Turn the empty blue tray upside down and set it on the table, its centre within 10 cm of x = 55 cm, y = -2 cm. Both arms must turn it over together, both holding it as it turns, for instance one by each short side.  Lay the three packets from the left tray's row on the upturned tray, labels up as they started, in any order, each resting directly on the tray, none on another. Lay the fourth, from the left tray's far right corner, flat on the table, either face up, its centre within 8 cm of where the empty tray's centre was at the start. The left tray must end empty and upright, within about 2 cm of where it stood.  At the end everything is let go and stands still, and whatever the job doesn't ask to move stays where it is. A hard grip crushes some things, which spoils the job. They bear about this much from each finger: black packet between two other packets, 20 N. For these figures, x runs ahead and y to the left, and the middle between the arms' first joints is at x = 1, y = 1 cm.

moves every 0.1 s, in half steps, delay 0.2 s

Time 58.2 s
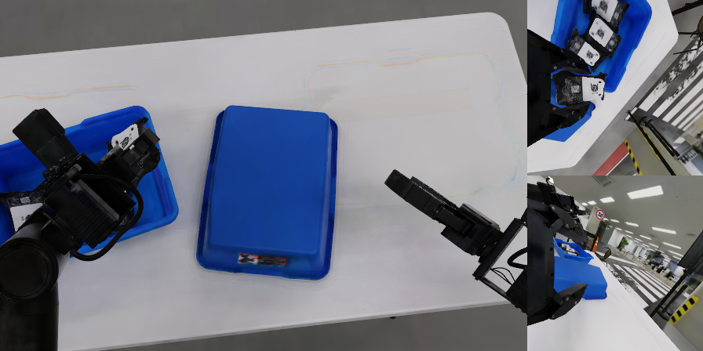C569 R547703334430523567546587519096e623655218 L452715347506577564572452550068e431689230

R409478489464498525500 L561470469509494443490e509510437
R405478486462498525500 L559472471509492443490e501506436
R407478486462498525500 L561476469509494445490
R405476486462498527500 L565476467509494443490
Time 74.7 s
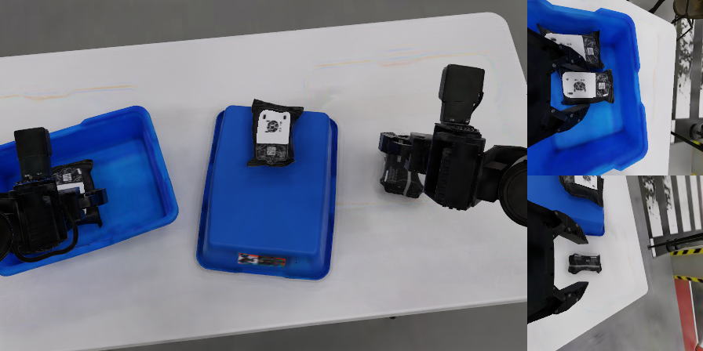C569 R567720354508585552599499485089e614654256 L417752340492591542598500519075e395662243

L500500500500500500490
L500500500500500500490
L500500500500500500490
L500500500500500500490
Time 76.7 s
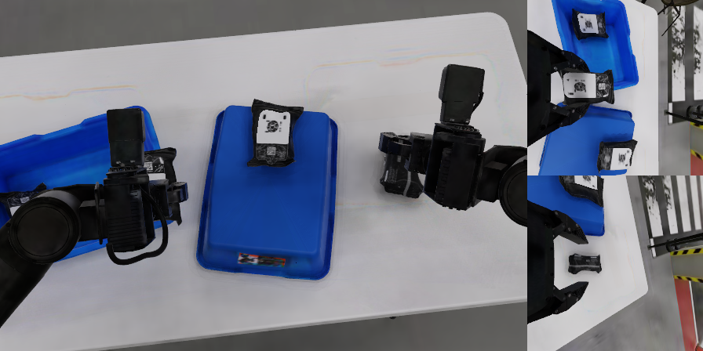C569 R567720354508585552599499485089e614654256 L461725333496590542600501509064e406669249

L638502479500514500500e575510538
L636502481500512500500e575502540
L632502481500512500500
L630502481500512500500
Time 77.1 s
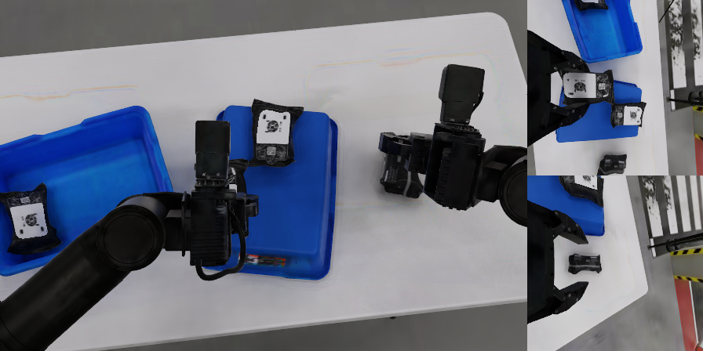C569 R567720354508585552599499485089e614654256 L490725329500591542600500500064e422673256

L604504484500510502500
L585502487500508500500e550480530
L543502495e518480524
L512498501
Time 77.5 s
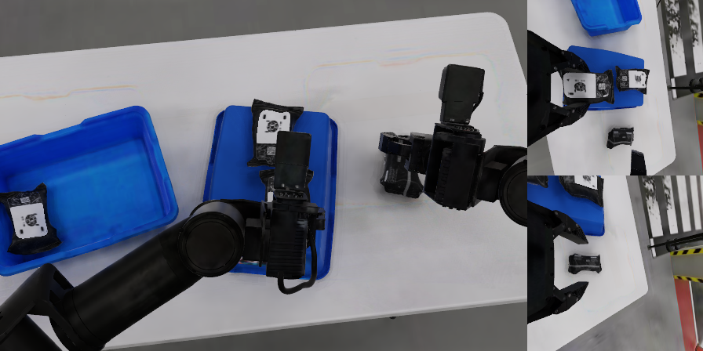C569 R567720354508585552599499485089e614654256 L514726325503591542600500492064e437673262

hold
hold
hold
L500508500500502500500
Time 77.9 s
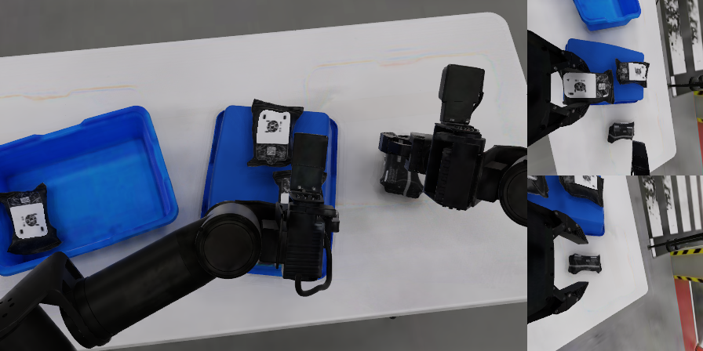C569 R567720354508585552599499485089e614654256 L517726325504591542600500491064e439671264

L500516500
L498526498500504502500
L498532498e489486513
L498526498e487482517
L496514502
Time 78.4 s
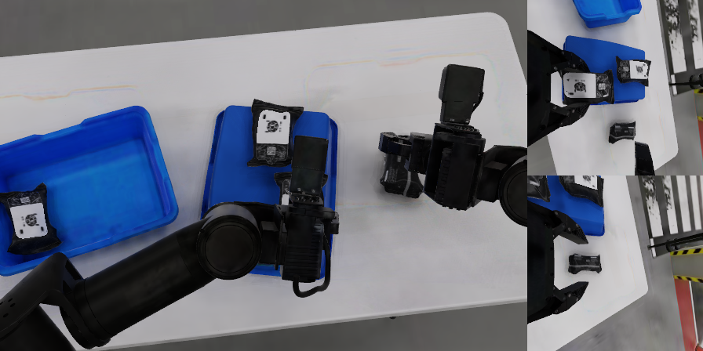C569 R567720354508585552599499485089e614654256 L518729324505591542599499489064e438671264

L500506500502502500516
L498504500502500500516
L498502500500500500513
L500502498500500500505
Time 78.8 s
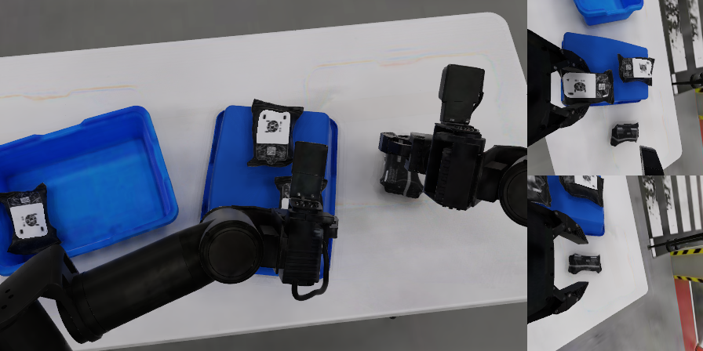C569 R567720354508585552599499485089e614654256 L517732325505590543599500488071e437669266

hold
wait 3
L500482496
L498462494
L490442495e478470522
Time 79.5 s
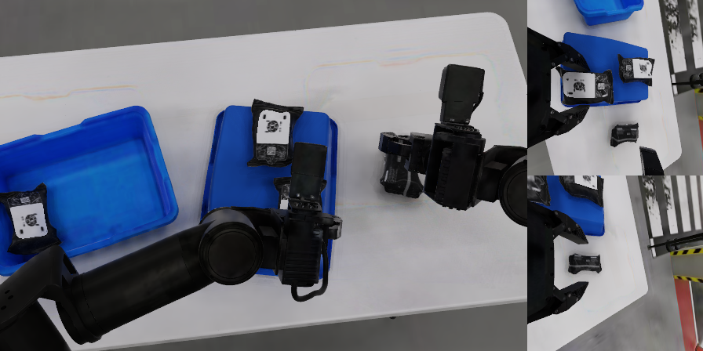C569 R567720354508585552599499485089e614654256 L517732324504590543599501489080e436669266

L480434496e466462525
L444442499502496502500
L416458497500494502500
L383472503500490504500
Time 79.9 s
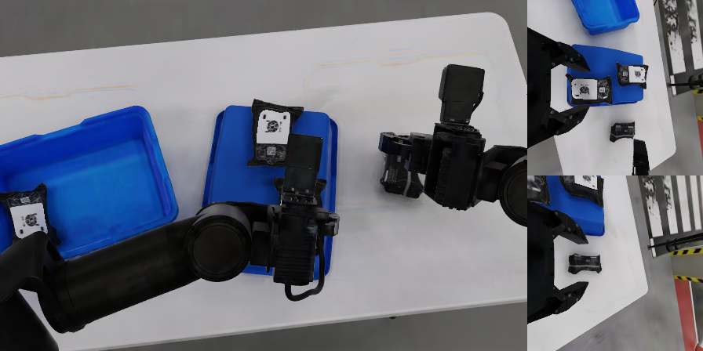C569 R567720354508585552599499485089e614654256 L514721323504591542599500489080e430664268

L373478502500490504500e395462477
L365490501500488502500e392456469
L363496503502488504500
L366512499500486506500
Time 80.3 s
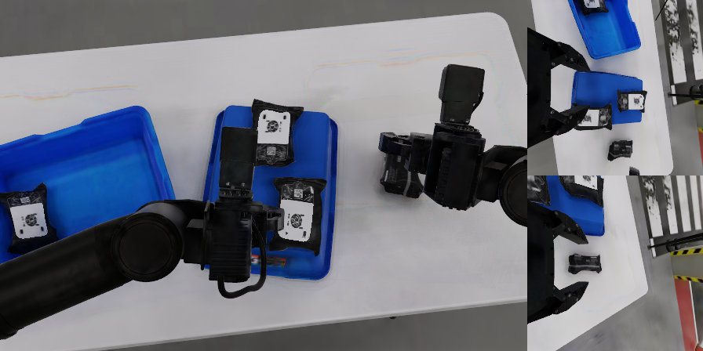C569 R567720354508585552599499485089e614654256 L490717322499591542600503496080e413660264

L368518499500484504500
L366524499500482504500
L363524501500482506500
L365526501500482506500
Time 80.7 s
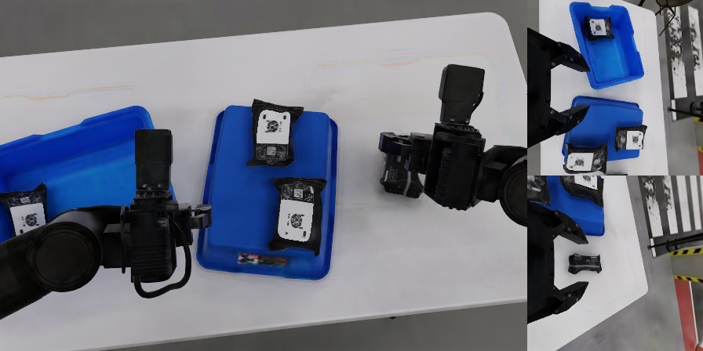C569 R567720354508585552599499485089e614654256 L462719323492591541600506507080e396653254

L363526501500482506500
L361528501500480506500
L361526501500480506500
L365526501500482506500
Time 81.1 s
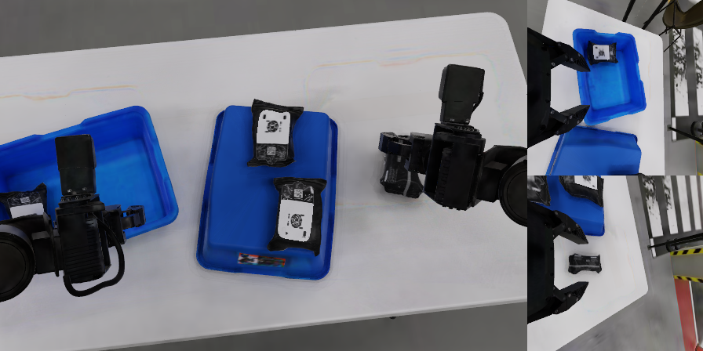C569 R567720354508585552599499485089e614654256 L435725323484590539598509519080e385648243

L367524501500482506500
L390520499500484506500
L410516501500488506500
L456508502
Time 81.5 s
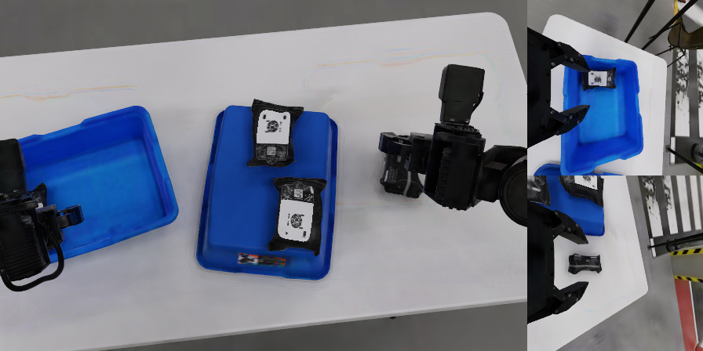C569 R567720354508585552599499485089e614654256 L409730323475590537594513532080e379643236

L482502501
hold
hold
L500512506
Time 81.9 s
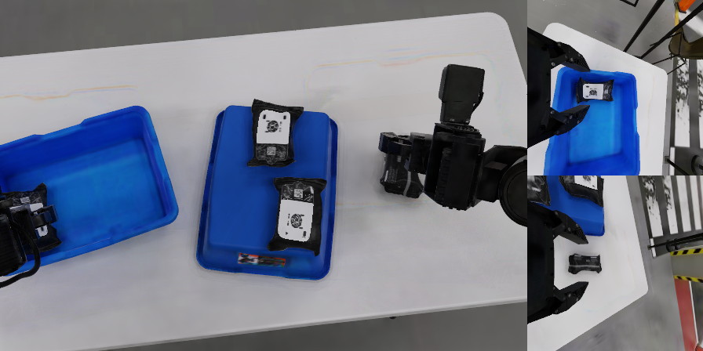C569 R567720354508585552599499485089e614654256 L401732323472589535592515535080e379642234

L497524510500498498500
L495542514
L493552515
L499548512
L505540510
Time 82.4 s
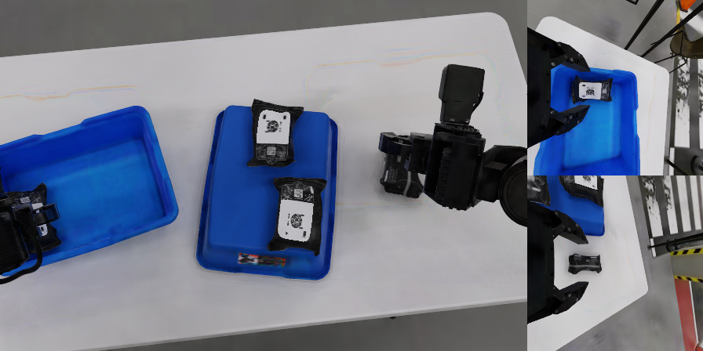C569 R567720354508585552599499485089e614654256 L400737325473589536592514536080e380644236

L509534511
L507532511
L505532510
L505532510
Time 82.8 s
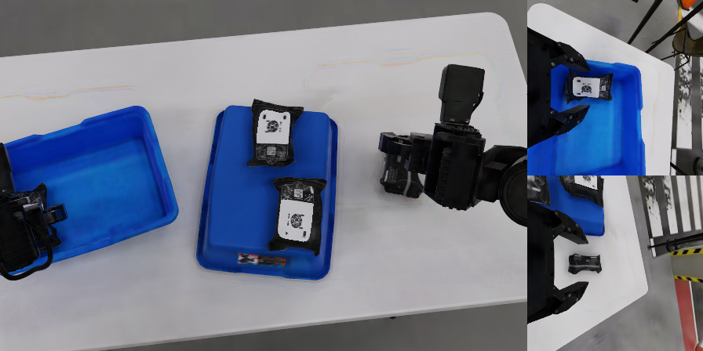C569 R567720354508585552599499485089e614654256 L400745328473589535592514536080e383648239

L505526506
L506518504
L504510504500498500460
L502504502500498500460
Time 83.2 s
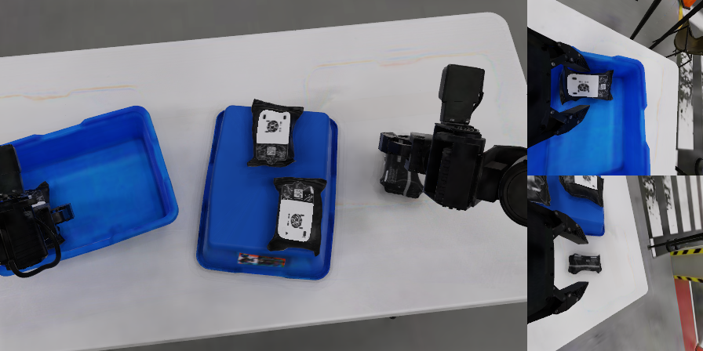C569 R567720354508585552599499485089e614654256 L401750329473589535592514536080e385651241

L502502500498500500460
L502502498498500500460
L502502498500500500460
L502502498500500500460
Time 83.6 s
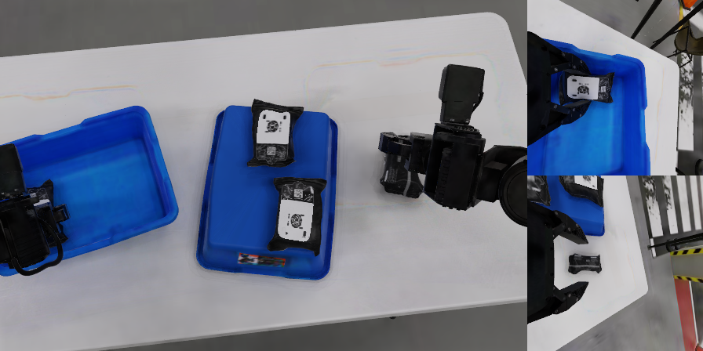C569 R567720354508585552599499485089e614654256 L401751330472589535592514537061e386651242

L514484499
L526468498
L544444502
L554430502
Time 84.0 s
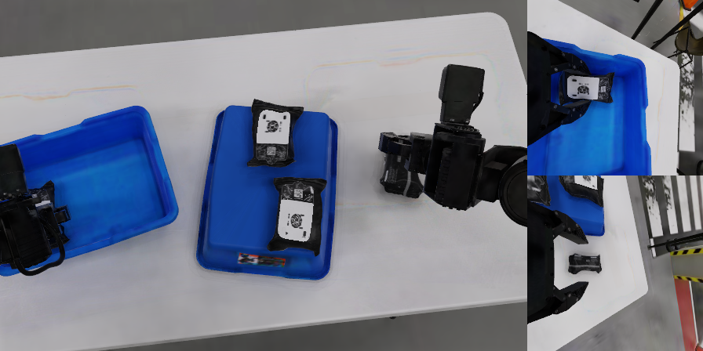C569 R567720354508585552599499485089e614654256 L403749329472590534592515537061e386651242

L574424504502504498490e504504504
L584424505502506498490e509510509
L602432502500508498490
L610436501500510498490
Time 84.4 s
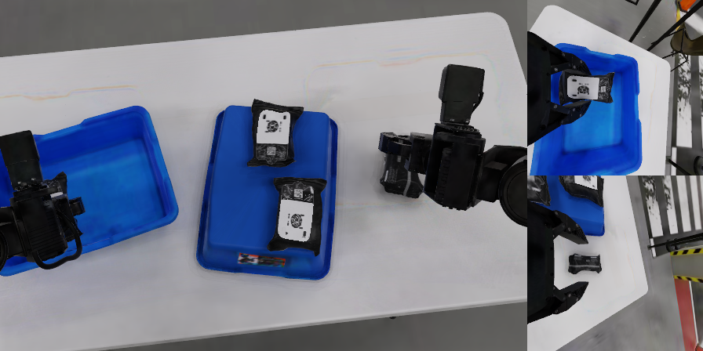C569 R567720354508585552599499485089e614654256 L414736329472589535592515536060e386650242

L622450502502516498490
L624462502502520498490
L635482497500526498490
L639494497500530498490
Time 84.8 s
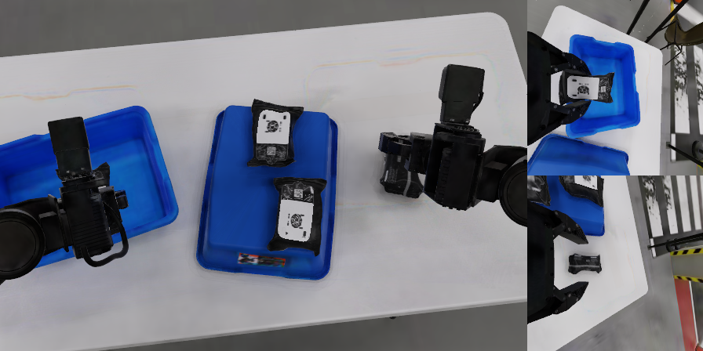C569 R567720354508585552599499485089e614654256 L435725328475590537595515528060e391653248

L641502495500532500490
L637502497502530500490
L633502497502530500490e568502556
L629504496500528500490e572494556
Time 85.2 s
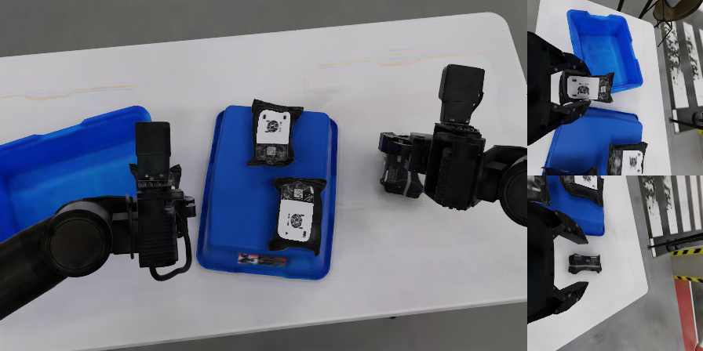C569 R567720354508585552599499485089e614654256 L463724327484590541599514508060e403658258

L606502499500524502490
L589502497500520502490
L546500500500510500490
L516500501
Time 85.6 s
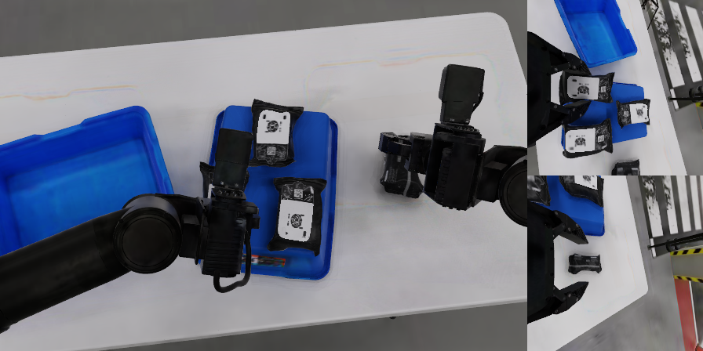C569 R567720354508585552599499485089e614654256 L487725327491590544598514490060e415659266

L498500504
hold
hold
hold
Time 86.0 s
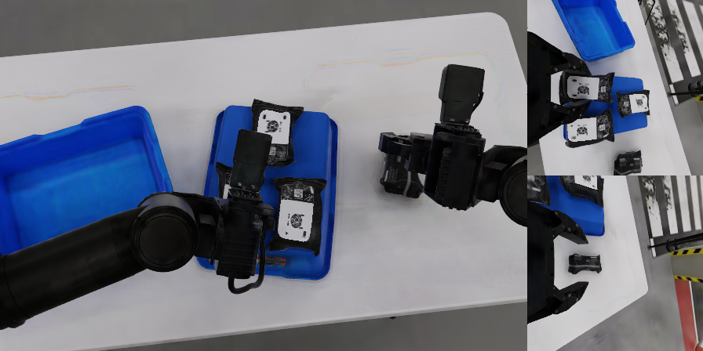C569 R567720354508585552599499485089e614654256 L491725327493590544598514487060e419659268

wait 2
L500508498
L500516498
L500528494
L500534494500498500490
L502528494e501492508
L504518494e501484512
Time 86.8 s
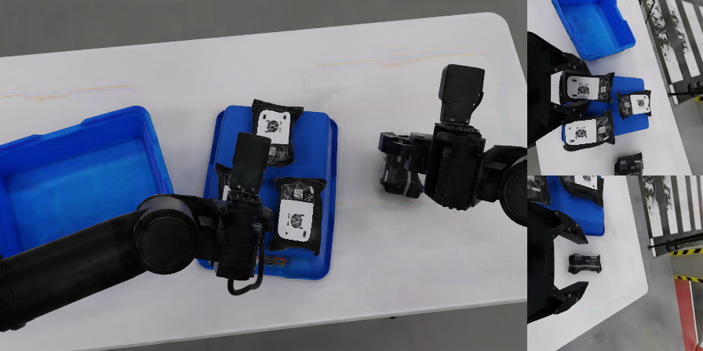C569 R567720354508585552599499485089e614654256 L491728327493589544598514488060e419659268

L500504500500500502516
L500502498500500502516
L500500498500500500514
L502500498500500500506
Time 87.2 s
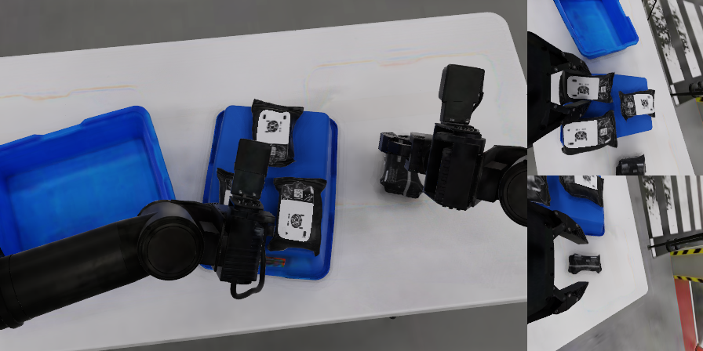C569 R567720354508585552599499485089e614654256 L491731326492589544598514488065e419658269

L502484496
L502470494
L503450492e487468515
L499438488e481458516
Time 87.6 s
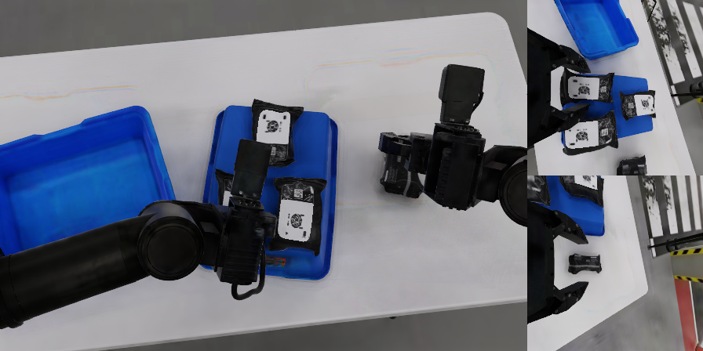C569 R567720354508585552599499485089e614654256 L491730326492589544598515488075e418657269

L488432479
L481432468
L473436464
L467438461e450436500
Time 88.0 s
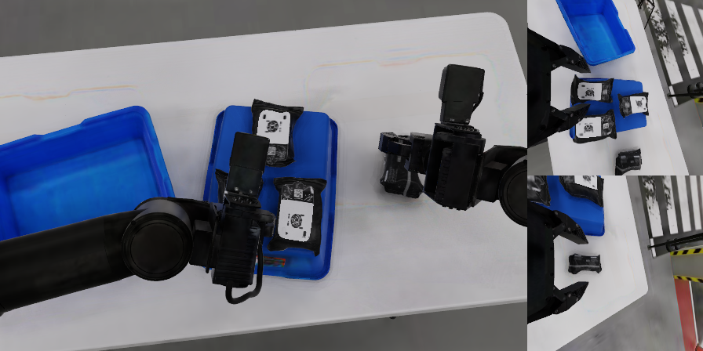C569 R567720354508585552599499485089e614654256 L489718322491590544598515488075e414650271

L467452463e454434500
L471460467
L486480479
L497494492
